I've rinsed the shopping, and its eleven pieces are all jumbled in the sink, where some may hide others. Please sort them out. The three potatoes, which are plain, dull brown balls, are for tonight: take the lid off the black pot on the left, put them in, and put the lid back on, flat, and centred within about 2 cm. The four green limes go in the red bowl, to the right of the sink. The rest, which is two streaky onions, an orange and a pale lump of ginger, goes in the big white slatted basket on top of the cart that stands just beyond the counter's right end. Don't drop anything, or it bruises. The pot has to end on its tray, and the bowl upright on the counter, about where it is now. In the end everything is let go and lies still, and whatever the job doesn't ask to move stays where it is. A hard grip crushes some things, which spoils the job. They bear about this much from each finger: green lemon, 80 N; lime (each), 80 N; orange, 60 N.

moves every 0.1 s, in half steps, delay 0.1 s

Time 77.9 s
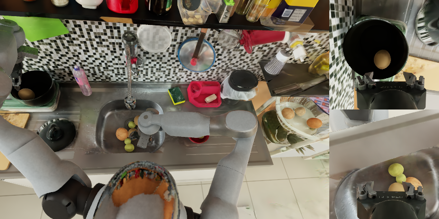C560 R490752337482598507404481518074e586645319 L342706394466594494522502402078e395610316

R461516484502486500500e481554513 Le520490509
R478510491 Le518490509
R488502493 L496496500
R496500498
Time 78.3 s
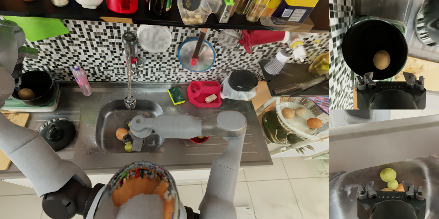C560 R484755336481598507402480510074e581651322 L342707394466594494522502403078e396610317

R496500498
R496500498
R496500498
hold
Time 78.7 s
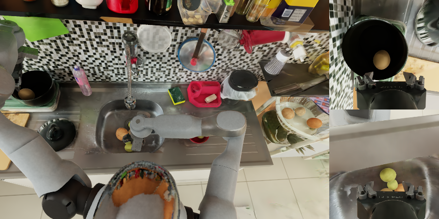C560 R484755336481598507402480510074e581651322 L342707394467594494522502403078e396609317

hold
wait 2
R496510498502500500500
R494522498506500500500
R492546494508502500500e492552504
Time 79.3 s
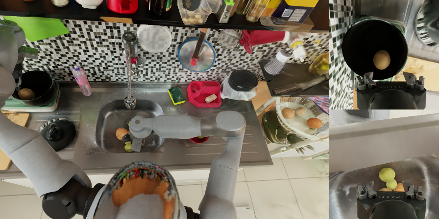C560 R482755336480598509403479510074e580653322 L342707394467594494522502403078e396609317

R494566492508502498500e490572505
R489568489
R492564496
R500560502e494564496
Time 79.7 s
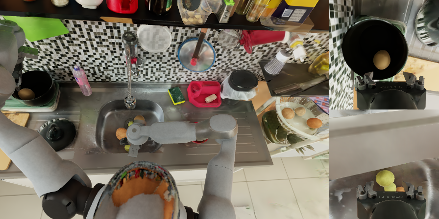C560 R479765336480597514403479509074e578663323 L342707394467594494522502403078e396609317

R502552500e498570492
R496536496
R496522502
R498512502e500526494
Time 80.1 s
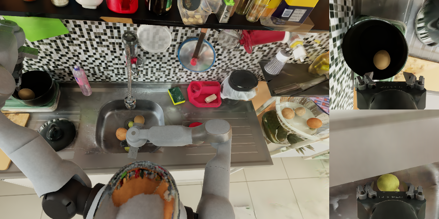C560 R479774337481597514403480510074e577673322 L342707394467594494522502403078e396609317

R500506498e502522496
hold
hold
R504502500
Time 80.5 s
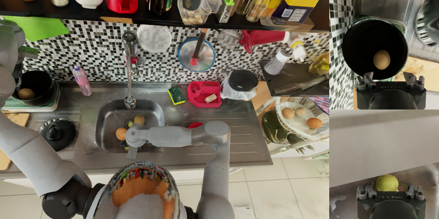C560 R478775337481597513403480509074e577676322 L342707394467594494522502403078e396609317

R504502500
hold
hold
R502500500500500498460
R500500500500500500460
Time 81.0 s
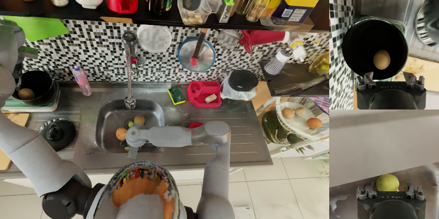C560 R479775337481597513402480510069e577676322 L342707394467594494522502403078e396609317

R500500500500500500460
R498500500500500500460
R500500500500500500460
R500500500500500500460
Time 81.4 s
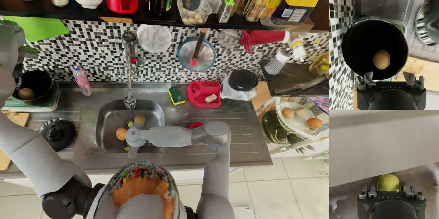C560 R479775337481597513402480510050e577676322 L342707394467594494522502403078e396609317

R500500500500500500460
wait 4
R502490498
R502482498
R500464500
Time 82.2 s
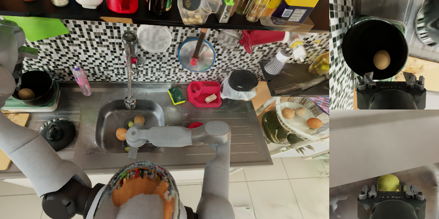C560 R479775336482597513402480509050e577675321 L342707394467594494522502403078e396609317

R500450502e514506495
R508436506e524502493
R516430501500504502490
R543424510500512502490
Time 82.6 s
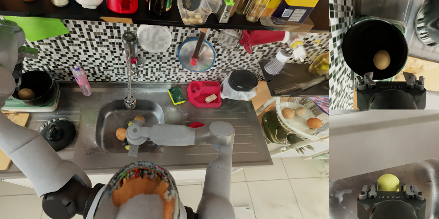C560 R481765336482598513402481510050e581674320 L342707394467594494522502403078e396609317

R563422517500518502490
R589428523500524500490
R599428525498526500490
R609434524498528500490e592442451
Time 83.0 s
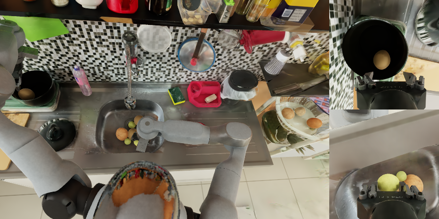C560 R495751338484598513405481524050e594667316 L342707394467594494522502403078e396609317

R614438526500530502490e589438443
R621444526502532500490
R623450522500534500490
R619452520500532500490
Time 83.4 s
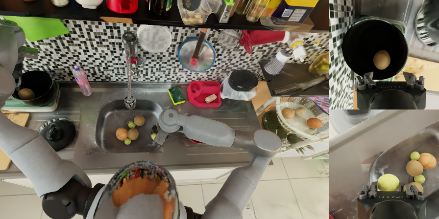C560 R519740342487598515412482544050e612657304 L342707394467594494522502403078e396609317

R619454522502532500490e568460420
R613460518502532502490e560460421
R615468514500532500490
R607482508498530500490
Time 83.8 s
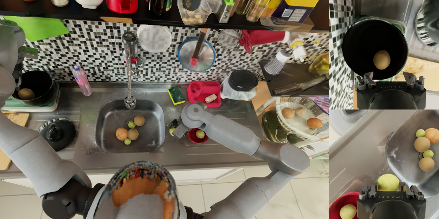C560 R541730346489598518424480562050e625651288 L342707394467594494522502403078e396609317

R601486509500528500490
R592498505500526500490
R586508504500524500490e525488445
R566530503498518500490e516490461
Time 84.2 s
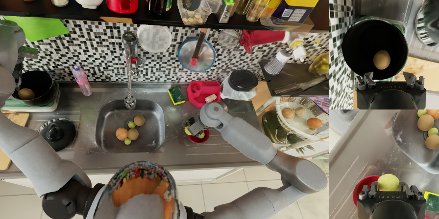C560 R560728348492598520437480575049e632650276 L342707394467594494522502403078e396609317

R550546501498512498490
R524554497
R508556494
R502550494
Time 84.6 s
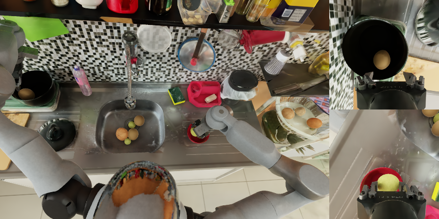C560 R568736349494598520443480579049e634651272 L342707394467594494522502403078e396609317

R502544494
R502532496
R502526496
R502516498
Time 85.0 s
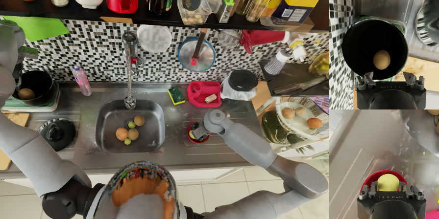C560 R568742348494598520443480580049e634653272 L342707394467594494522502403078e396609317

R502510496e500490500
R502506498e500490500
R504504498
R504504498
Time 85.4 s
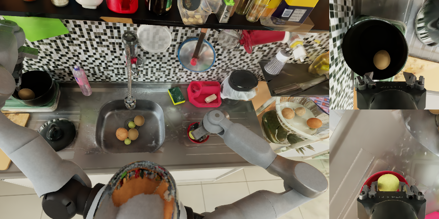C560 R567744348494598520443480580049e634652273 L342707394467594494522502403078e396609317

R504504498
R502502498
hold
hold
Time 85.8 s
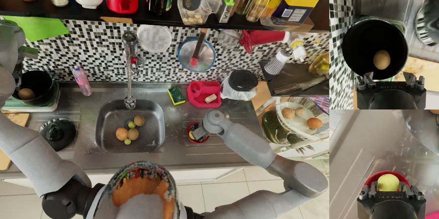C560 R568744348494598519443481580049e634652273 L342707394467594494522502403078e396609317

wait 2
R500500500500500500514 L500500500500500500512
R500500500500500500514 L500500500500500500512
R500500500500500500511 L500500500500500500509
hold
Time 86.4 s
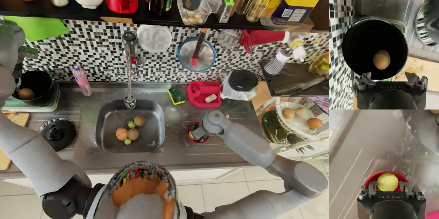C560 R568744348494598519443481580060e634652273 L342707394467594494522502403089e396609317

hold
hold
hold
R502492498 L514502495500500498500
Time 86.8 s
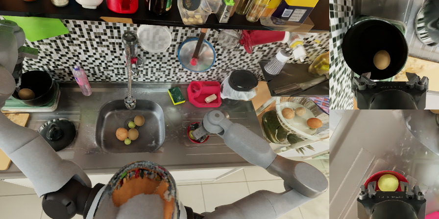C560 R568744348494598519443481580061e634652273 L342707394467594494522502403090e396609317

R502482496 L530502492500500496500
R504466494 L557506487497502490500
R504452494 L577510482495502486500
R502432496 L605514475495502482500e515470483
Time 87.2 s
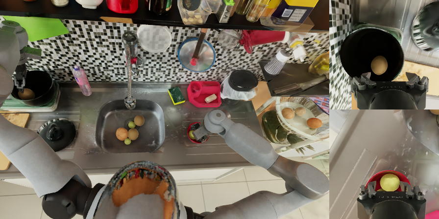C560 R569741346495598518443482580061e634651271 L350707392471595493522500402090e397607315

R500422494 L622516468495504480500e515466477
R497430486 L628522461495504480500
R497440478 L632530457495504476500
R495456480e505470474 L634536459495504476500
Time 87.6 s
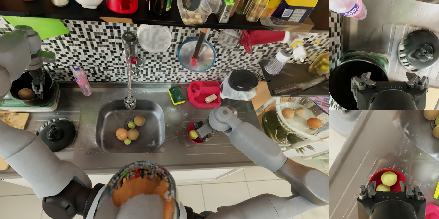C560 R569728343495598518443482580061e635647267 L374711386485598491520494402090e398602311

R495466488e501468478 L632542463497504476500
R502488492 L630552467497504474500
R502498496 L629558471499502472500
L627562479499502474500
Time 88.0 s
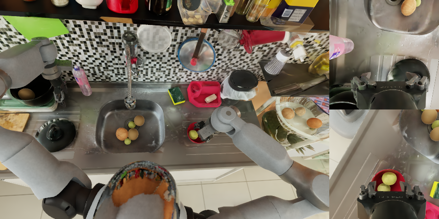C560 R568723340494598519443481580061e635642264 L401719381502600491517490402090e396602309

Re498478492 L627564485499502474500
Re496474492 L626564495503502476500
L624564500503500476500
L628562499503500476500
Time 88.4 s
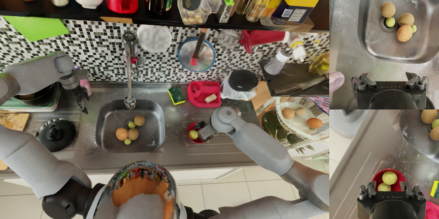C560 R569723340494598520443481580061e635640264 L427732380520598493515489402090e393608313

L624562502503500476500
Re496474494 L626560501505500476500e488560537
Re494472494 L626560503505498476500e492564538
R504500500 L626556499503498478500
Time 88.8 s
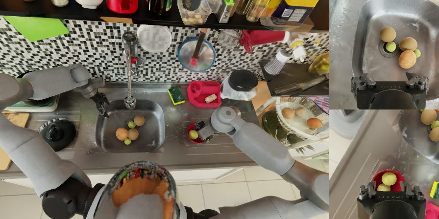C560 R568723340494598520443481580061e635638264 L453744382537593497514491401090e392618320

L620552502505498480500
L604542501505498482500e514546535
L586536498503498486500e510544530
Re494476494 L562524499501498490500
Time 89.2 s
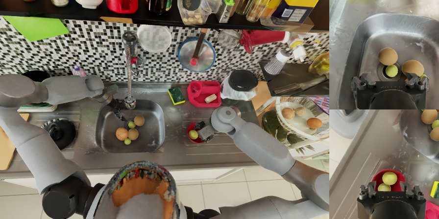C560 R569723340494598519443481580061e634637264 L475754384549587501516493402090e395628328

Re494474494 L544516498502500492500
L522506499
L506502498
hold
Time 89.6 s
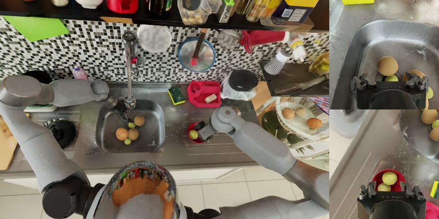C560 R569723340494598519443481580061e634634263 L483757384553585503516493402090e396632331

hold
L508508500
L514518499
L524538501
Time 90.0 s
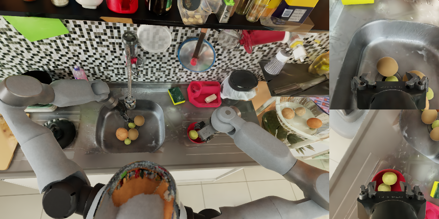C560 R569723340494598519443481580061e634634263 L484758383553585502516493402090e397633332

L532548502
L532552500
L530550502
L524542505
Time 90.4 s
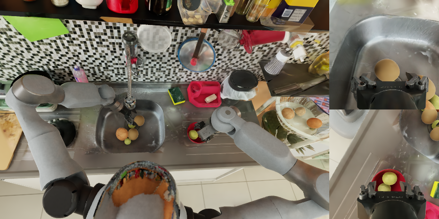C560 R569723340494598519443481580061e634634263 L490767383553585502516493402090e403637337

L520534503
L514524505
L512518503
L506508504
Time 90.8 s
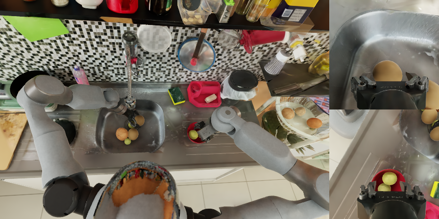C560 R568723340494598519443481580061e634634263 L494774383553585502516493402090e407641341

hold
hold
hold
L500500502500498500460
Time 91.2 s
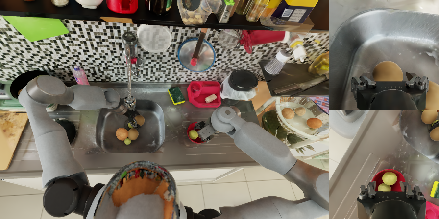C560 R568723340494598519443481580061e634634263 L494775383553585502516493402090e408642341

L500500502500498500460
L500500500500500500460
L500500498500500500460
L500500498500500500460
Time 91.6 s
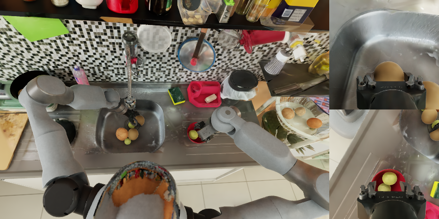C560 R568723340494598519443481580061e634634263 L494775384553585503516493402073e408642341

L500500498500500500460
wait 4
L498492500
L498482500
L502462502
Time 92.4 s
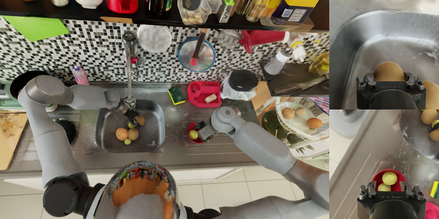C560 R569723340494598519443481580061e634634263 L494774383553585503516493402073e407641341

L504448504
L494436502
L480428499498498500490
L452426496494496504490
